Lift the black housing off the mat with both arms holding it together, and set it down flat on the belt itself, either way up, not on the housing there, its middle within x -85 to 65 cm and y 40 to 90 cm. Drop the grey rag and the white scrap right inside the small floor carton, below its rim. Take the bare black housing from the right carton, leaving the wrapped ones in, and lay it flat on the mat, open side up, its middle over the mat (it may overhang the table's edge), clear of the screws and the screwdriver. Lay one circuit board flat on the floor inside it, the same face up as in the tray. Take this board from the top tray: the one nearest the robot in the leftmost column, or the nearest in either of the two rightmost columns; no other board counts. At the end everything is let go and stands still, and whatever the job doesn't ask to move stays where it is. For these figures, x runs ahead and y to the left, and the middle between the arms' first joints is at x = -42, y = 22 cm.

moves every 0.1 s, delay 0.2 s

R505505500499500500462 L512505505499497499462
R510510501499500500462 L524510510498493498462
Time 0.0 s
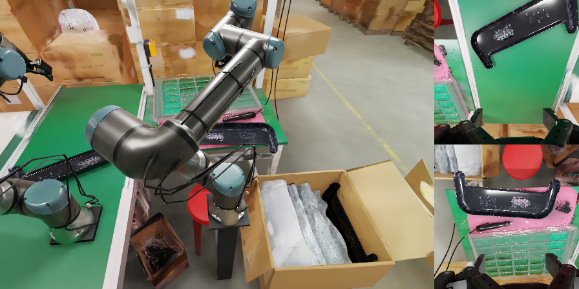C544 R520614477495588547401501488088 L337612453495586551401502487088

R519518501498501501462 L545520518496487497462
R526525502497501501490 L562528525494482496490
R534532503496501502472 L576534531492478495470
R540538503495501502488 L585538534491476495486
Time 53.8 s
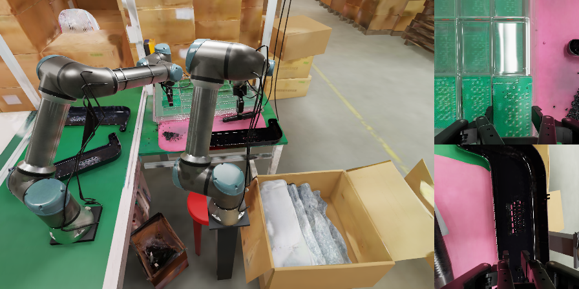C544 R536696506500583445505445417022 L436695540500600500520500402059

R594486436516517506500 L509500492500507500490
R595495432516516505500 L517499484500514500490
R596500429515516505500 L532498471500525500490
R596503428515516505500 L543497461500534500490
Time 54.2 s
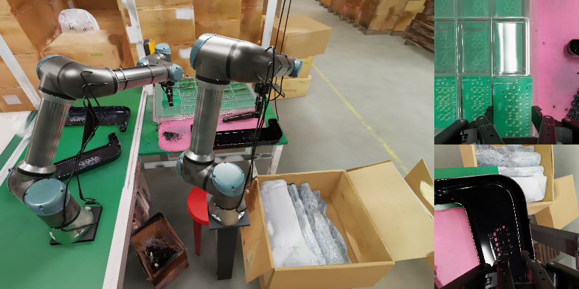C544 R558687495487590458493457410022 L436695539500600500519500402059

R596504428515516505500 L551497454500540500490
R596504428515516505500 L556496449500544500490
R596504428515515504500 L559496447500546500490
R596504427514515504500 L560496446500547500490
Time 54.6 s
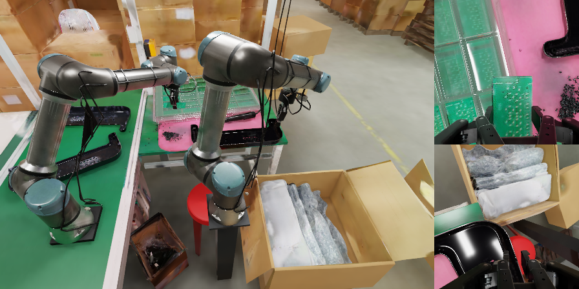C544 R578687481479593470484467407022 L444695533500600500498500400059

R597504427514515504500 L561496445500548500490
R597504427514516505500 L561496445500548500490
R598504427514516505500 L561496445500548500490
R598505427514516505500 L561496445500548500490
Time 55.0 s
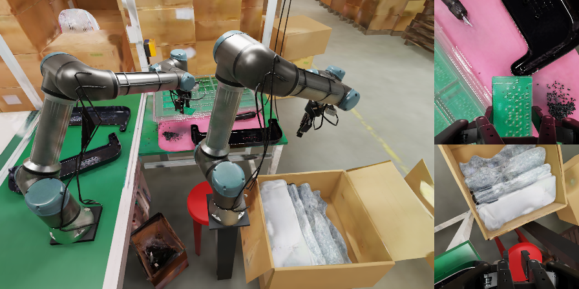C544 R605688462472595487472479406022 L460694518500600500456500410059

R598505427515516505500 L560496445500548500490
R598505427515516505500 L560496445500548500490
R597505428514515505500 L560496445500548500490
R596505429514515505500 L560496445500548500490
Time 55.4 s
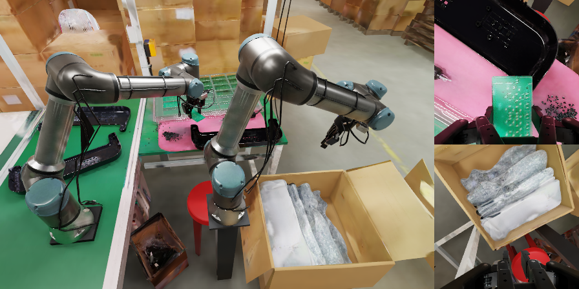C544 R629688445467594502460488409022 L475693506500600500425500434059

R584504438512513504500 L554497450500544500490
R572504446511512504500 L549497455500539500490
R550503462508508502500 L535497468500528499490
R532503475505505502500 L523498480500518499490
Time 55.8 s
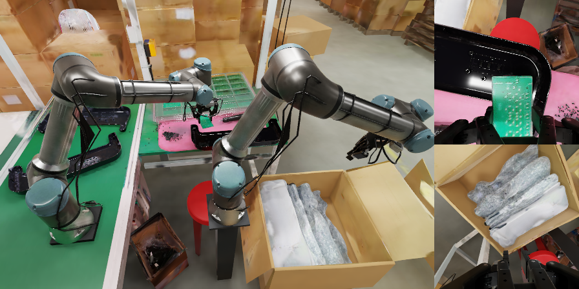C544 R651689429464592517450496414022 L489692493499600500405499468059

R517503486503503501500 L513499489500510500490
R509502493 L507500495500505500490
R504502497 L504500498
R502502499 L502501499
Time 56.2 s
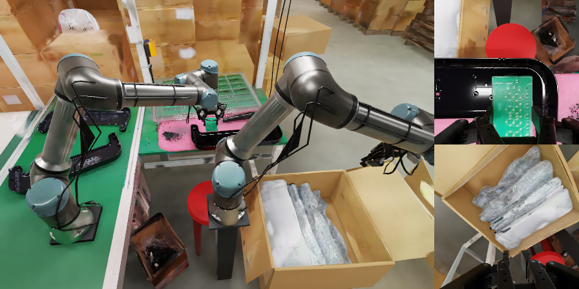C544 R661689422464590524445500416022 L496691487500600500401500486059

R501502500
hold
hold
hold
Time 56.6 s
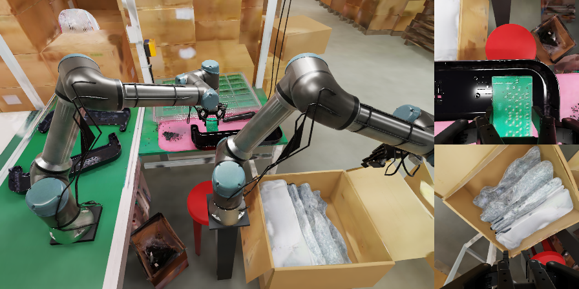C544 R662690421463590524445500417022 L497691486500600500401500488059

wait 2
L510501500
L520504500
L539507500
L555511500
L566516500
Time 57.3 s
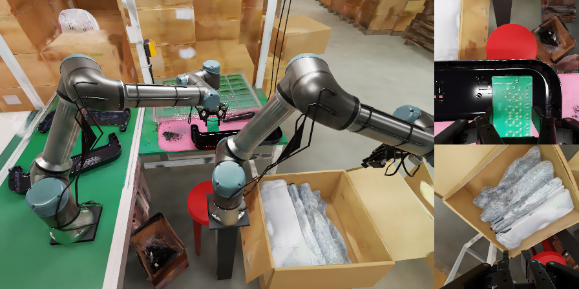C544 R662690422464590524445500417022 L499692487500600500401500488059

L572520500
L568532499500499500490
L563544499
L548552499
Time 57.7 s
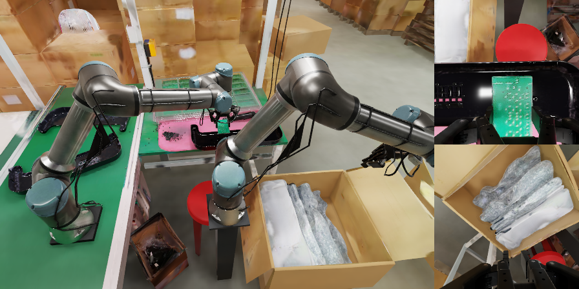C544 R662690422463590524445500417022 L513695487500600500401500488059

L534556499
L521548500
L512538500
L507529500
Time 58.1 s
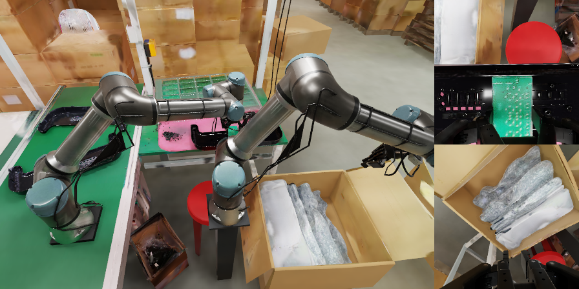C544 R662690422463590524445500417022 L525707487500600500401500487059

L504522500
L502515500
L501510499
L500507499
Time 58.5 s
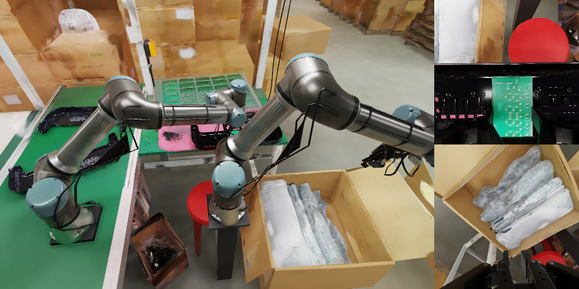C544 R662690422463590524445500417022 L528714487500600500401500487059

L500504499
L500502499
hold
hold
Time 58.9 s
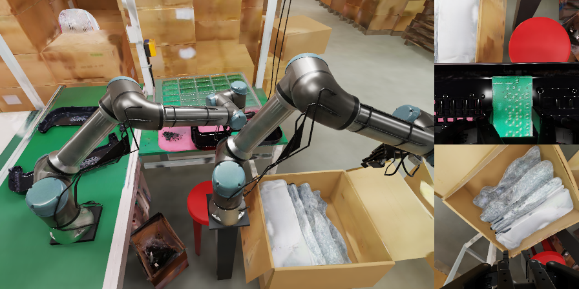C544 R662690422463590524445500417022 L528716487500600500401500487059

L500499500500500500514
L500499500500500500509
L500491500500500500509
L500484500500500500509
